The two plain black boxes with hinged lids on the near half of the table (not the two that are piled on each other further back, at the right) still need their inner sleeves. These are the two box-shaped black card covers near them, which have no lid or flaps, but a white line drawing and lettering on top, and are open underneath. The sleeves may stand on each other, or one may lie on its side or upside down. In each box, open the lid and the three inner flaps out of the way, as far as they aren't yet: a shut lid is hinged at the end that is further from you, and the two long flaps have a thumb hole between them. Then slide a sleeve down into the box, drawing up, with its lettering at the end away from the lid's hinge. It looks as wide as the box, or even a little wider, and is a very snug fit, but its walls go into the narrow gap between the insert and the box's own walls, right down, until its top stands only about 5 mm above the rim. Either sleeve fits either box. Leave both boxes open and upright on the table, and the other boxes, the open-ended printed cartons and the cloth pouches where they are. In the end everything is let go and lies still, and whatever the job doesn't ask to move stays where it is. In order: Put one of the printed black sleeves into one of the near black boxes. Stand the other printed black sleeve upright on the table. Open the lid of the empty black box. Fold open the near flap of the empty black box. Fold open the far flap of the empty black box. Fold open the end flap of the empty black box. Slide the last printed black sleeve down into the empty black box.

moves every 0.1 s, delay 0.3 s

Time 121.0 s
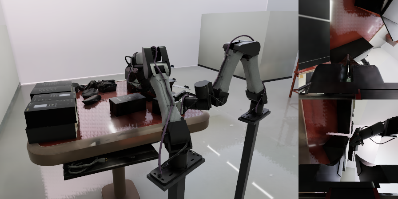C522 R524596495415515550488401509040 L513608522540586531554450567000

R498495499
R498495499
R499496500
R500497500
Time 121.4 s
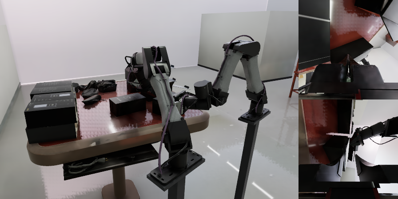C522 R524596495414516549487401509040 L513608522540586531554450567000

R500498500
R500498500
R500498500
R500498500
R500498500
R500498500
R500498500
hold
R500498500
R501499500
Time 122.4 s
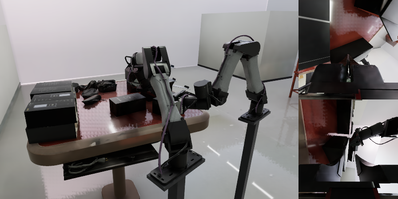C522 R524595495414515549488401509040 L513608523540586532555450567000

R501500500501500500500
R501500500
R502499500
R499499501
R497499502
R495501504
R494502505
R493503504500500499500
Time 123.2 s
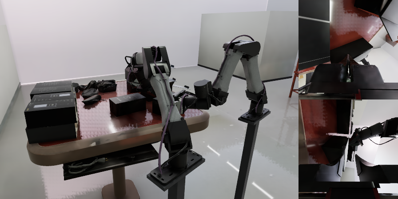C522 R524595495414515550487401508040 L513608523540586532555450567000

R493504504
R493502504
R493500505501500499500
R494497504
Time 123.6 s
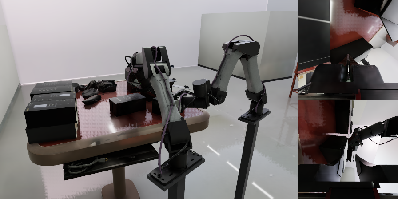C522 R522594497415514550489401509040 L513608523540586532555450567000

R495493504500499500500
R496492504
R498491504500499499500
R499492503
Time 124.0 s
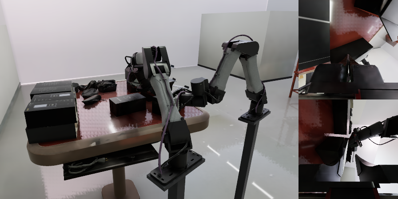C522 R520592499415514550489401509040 L513608523540586532555450567000

R500494502
R500497501
hold
hold
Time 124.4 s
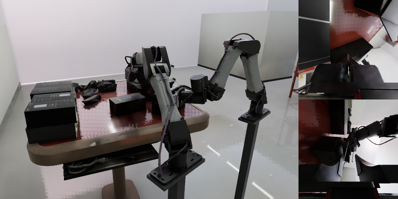C522 R520589500414514550489401510040 L513608523540586532555450567000

hold
hold
hold
hold
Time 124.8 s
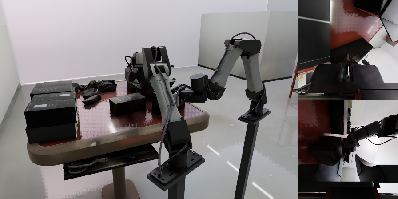C522 R520589500414514550489401509040 L513608523540586532555450567000

hold
hold
R501493503495502502500 L496499500498499500500
R503487506489504504500 L491497501497499501500
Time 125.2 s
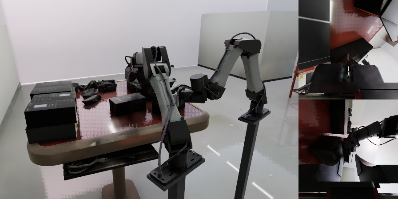C522 R520589500414515550488401509040 L513608523540586532555450567000

R505481510481506507500 L487483505502499504500
R507479513476507510500 L485477506506499507500
R511480516473508511500 L485483499504499508500
R514482519471509511500 L485478497505499509500
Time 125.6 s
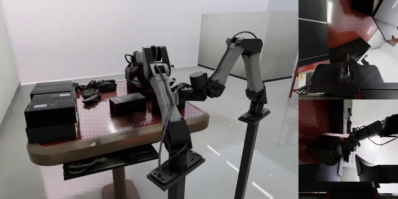C522 R520585502415516550490402515040 L512602526538585536556448565000

R517484521469509511500 L486475495505499510500
R519484523467510513500 L486478493505498511500
R521487524466510514500 L487486493504497511500
R522490524466510514500 L487493495504497511500
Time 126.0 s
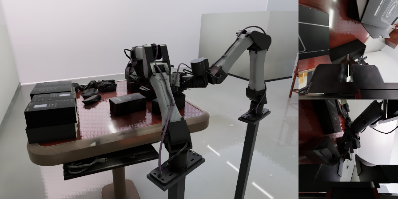C522 R524574508417519553505409541040 L508597526531586540557449564000

R522494523466510514500 L486494500505496512500
R523497522466511514500 L487492503506496512500
R523501521466511514500 L489490502507495513500
R524503520466511515500 L491488501508494514500
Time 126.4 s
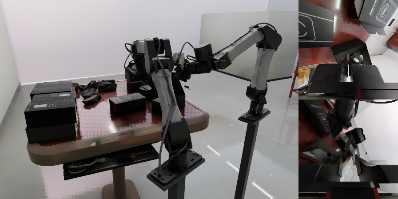C522 R532566519420523555524428565040 L506593522523588542560453565000

R525510520466511514500 L500489497508493515500
R526517519466510514500 L508489497509493515500
R525521518465510514500 L514491496509493514500
R525526517465510514500 L513492497510493514500
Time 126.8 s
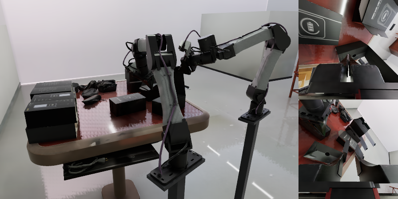C522 R540563528423528557543456579040 L503591519510588546561458567000

R525531517465510513500 L511493496510492514500
R525534516465510513500 L510494496510491514500
R524537516465510514500 L510493496509491514500
R522538516466510515500 L510493496509491514500
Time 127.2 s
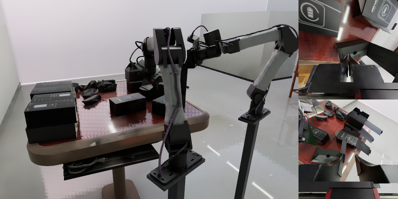C522 R549563538425532558558490580040 L510590514499587549563462568000

R519538515467510516500 L511494495508491513500
R516537515468510518500 L512496493507491512500
R513542513468510518500 L506496498507493508500
R511545513469511518500 L499496503506494506500
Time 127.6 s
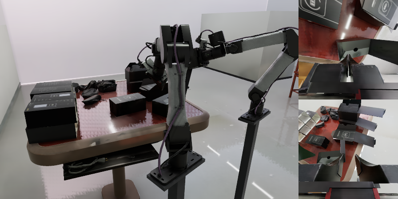C522 R559569548428538559569522569040 L516589509486584553564467569000

R508546510471510518500 L493496507505495504500
R506546509474510517500 L494497508504496504500
R502543507478508515500 L495498507504498503500
R500538505481507514500 L496498507503498503500
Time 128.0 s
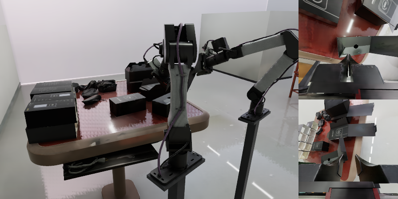C522 R567581554432545558573549548040 L518589507480582554563469571000

R499534503484507513500 L498499506503499502500
R501534502485507512500 L499499504
R499526501489505508500 L500500502
R498518499492503506500
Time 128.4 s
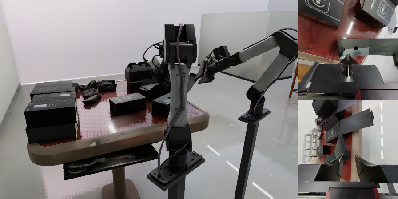C522 R570593557432548556570565530040 L517588508477580555562468571000

R496510498496501505500 L502501500
R497510498497501503500 L501501499
R498512497496501502500 L501501499
R499513497496501501500
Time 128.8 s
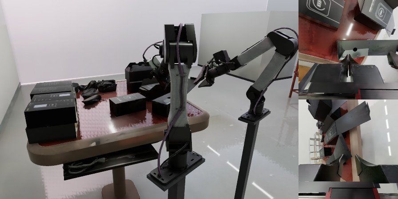C522 R570596558432548555568570522040 L516588509476579556562468571000

R500512497497500501500
R499508498
R499503499
hold
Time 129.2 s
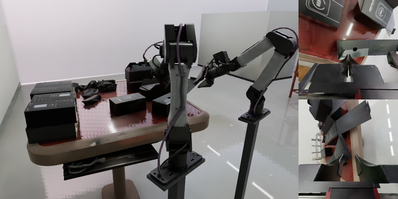C522 R570599557432549554567572520040 L517588509476579556562468571000

hold
hold
hold
hold
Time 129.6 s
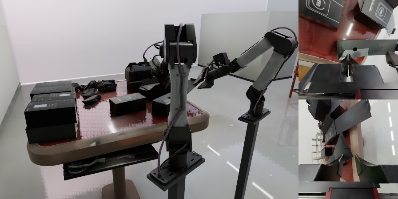C522 R569599557431548554566572520040 L517588509476579556562468571000

R502512500497501498500 L500505499499502495500
R503522500495501498500 L501511498499505489500
R510532495492501494500 L499516497497506486500
R515534490491500492500 L497519497497506485500
R517515487495498492500 L498516499498507485500
R519502484498497491500 L501518498497508485500
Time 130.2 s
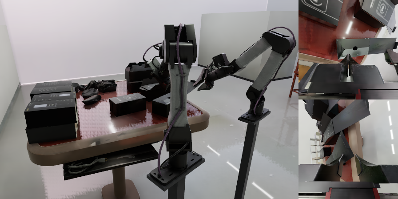C522 R570605556433553552568571516040 L518591507483582555562465570000

R521493482500495489500 L501518498497509485500
R522488482502493488500 L501520498497509484500
R519488480502488484500 L500524497496509484500
R515486480502483480500 L500526497496509484500
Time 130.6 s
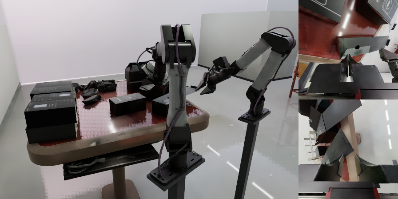C522 R574606553435557550571568515040 L516593506496583556559457569000

R505476482503476477500 L500525498497508487500
R498472482504470475500 L500525499497507489500
R480475475499467479500 L501522500498505493500
R466484468492467481500 L501521501499504496500
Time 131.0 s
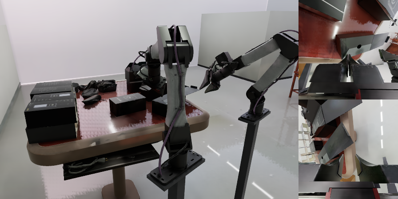C522 R579601550438564545578558526040 L515597505509584554555451567000

R456493461486469484500 L502520499498503498500
R451493459483472487500 L501519499497503498500
R451493458483474488500 L501519498496503498500
R451493457482475489500 L500520497495502498500
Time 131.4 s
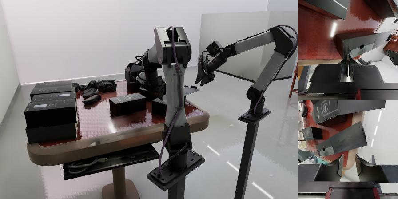C522 R566593544437574524574547549040 L515601504513584553555449566000

R454495455482477489500 L500521495495502498500
R457497453482478488500 L500521495494502499500
R462499452483479487500 L500519496495502499500
R464500453484480488500 L499518497495502499500
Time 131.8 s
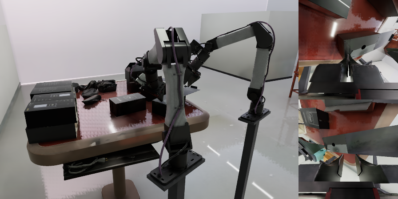C522 R546592534441581497565549558040 L516603503514584552555450567000

R473505459487483489500 L498518497495501499500
R479510465490486491500 L498518497495501499500
R492515473493491492500 L499518497495502499500
R499517479496494494500 L498518497495501499500
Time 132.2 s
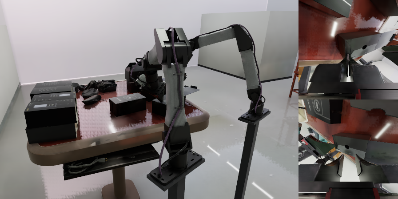C522 R529592522449583476557553563040 L516603503514584552555450567000

R504511486497496495500 L499517497495502499500
R505507490498497496500 L500517497495501499500
R506507491498497496500 L499516497495501500500
R506507491498498496500 L498516497495500500500
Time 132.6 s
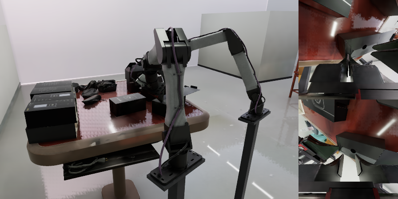C522 R525596517453583470555554564040 L516603503515584552555449566000

R506507491498498495500 L498516496495500500500
R506507491497498495500 L498516497495500500500
R506506492498498495500 L498516497495500500500
R506505494498498496500 L498516497495500500500
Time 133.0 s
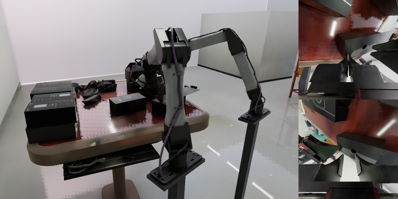C522 R525596516453583470554554564040 L516603503516584552555449566000

R506501496498499497500 L498516497495500500500
R504499498 L498516497495500500500
R502498500 L498516497495500500500
R500498501 L498516496495500500500
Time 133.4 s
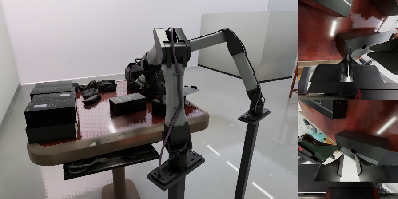C522 R526598515456584468555553564040 L516603503516584552555449566000

R499498501 L498516497495500501500
R498498502 L498516497495500501500
R498498502 L498516497495500501500
R498498502 L498516497495500500500
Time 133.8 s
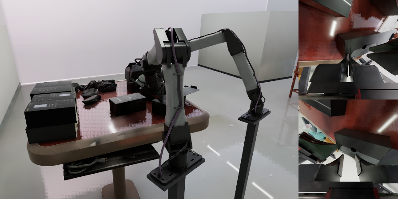C522 R527598514458584467556553564040 L516603503516584552555449566000

R498498502 L498516497495500501500
R498498501 L498516496495500501500
R498498501 L498516496495500501500
L498516496495500501500
L498516497495500501500
L498516496495500501500
L498516496495500501500
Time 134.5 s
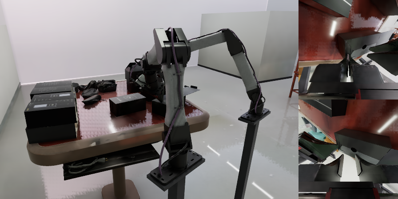C522 R526598514457584467555553564040 L516603503516584552555449566000

R498506498 L498516497495500501500
R496510496501500500500 L498516496495500501500
R495512496 L498516497495500501500
R495514495 L498516496495500501500
R495514494 L498516496495500501500
R497514495 L498516496495500500500
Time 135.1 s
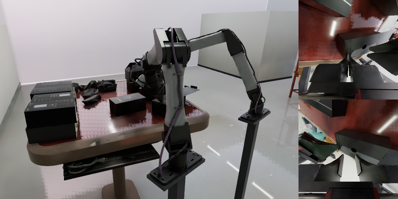C522 R526598514457584467555553564040 L516603503516584552555449566000

R498516495 L498516497495500501500
R499518496500502498500 L498516496495500501500
R499517497500502498500 L498516497495500501500
R499515497500503498500 L498516497495500501500
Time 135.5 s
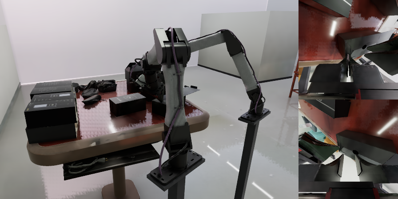C522 R524599512456584467553554566040 L516603503516584552555449566000

R499512496500503498500 L498516496495500501500
R499511496500503498500 L498516497495500501500
R500511497500503498500 L498516497495500501500
R500511498500503498500 L498516497495500501500
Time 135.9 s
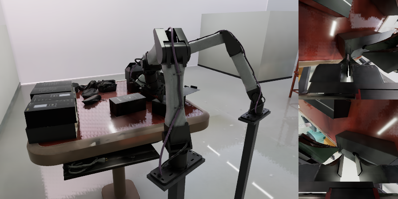C522 R523601512456583467553554566040 L516603503516584552555449566000

R501511499500503498500 L498516496495500501500
R501511499500503498500 L498516497495500501500
R502511499500503497500 L498516497495500500500
R502509499500503498500 L498516496495500501500
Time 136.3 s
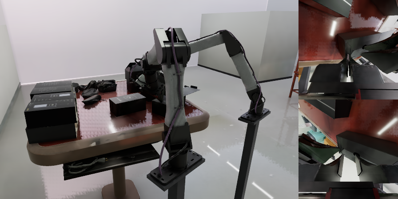C522 R523601511456583467552554566040 L516603503516584552555449566000

R501506500 L498516496495500501500
R502504500 L498516497495500501500
R503502500 L498516497495500501500
R503502500 L498516496495500501500
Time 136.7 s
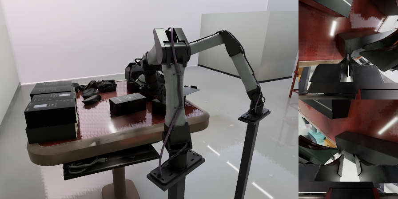C522 R522603511455583467554554564040 L516603503516584552555449566000

R503502500 L498516496495500501500
R503502500 L498516496495500500500
R503501500 L498516496495500501500
R503501500 L498516496495500501500
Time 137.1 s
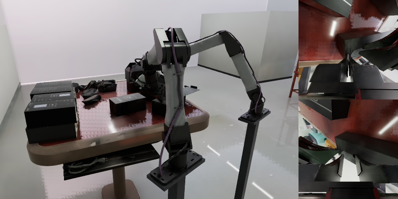C522 R522603511455583467555555564040 L516603503516584552555449566000

R503501499 L498516496495500501500
R503501500 L498516496495500501500
R503501499 L498516496495500501500
R503501500 L498516496495500501500
R502500498 L498516497495500501500
R502500496 L498516496495500501500
R501499493 L498516496495500501500
R501498490 L498516496495500501500
R501498488499499500500 L498516496495500501500
R502498488498499500500 L498516497495500501500
R502493488496499499500 L498516496495500501500
R502489487496499498500 L498516496495500501500
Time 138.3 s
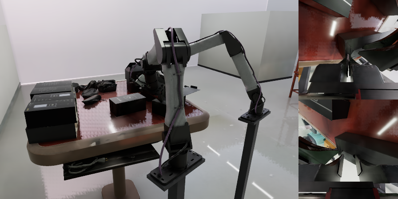C522 R522604511455584470554553565040 L516603503516584552555449566000

R503487487496499498500 L498516496495500501500
R503484487496499498500 L498516496495500501500
R504481486496499498500 L498516496495500501500
R504478486495499499500 L498516497495500501500
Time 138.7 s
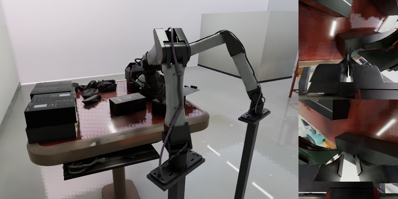C522 R522604511455584471554552566040 L516603503516584552555449566000

R505474485495499499500 L498516496495500501500
R506470483495499499500 L498516496495500501500
R509468480494499499500 L498516496495500501500
R510467478494499500500 L498517496495500501500
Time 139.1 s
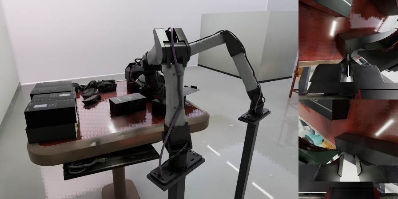C522 R522604511455585473555550567040 L516603503516584552555449566000

R511465475494499501500 L497517496495500501500
R512463473493499502500 L496516495495500501500
R512464470493499504500 L496516494494499502500
R510466469492499505500 L496516494494499502500
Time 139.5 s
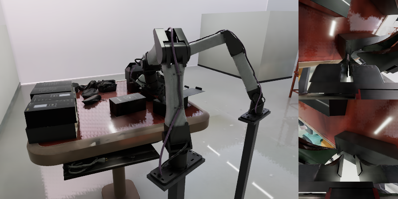C522 R525603509459587474557547567040 L516603504517583553555447565000

R509471470492499504500 L495516493494499503500
R506475474492499504500 L494516493493498503500
R506479475491499504500 L494516493493498503500
R505482476491498503500 L494516493493498503500
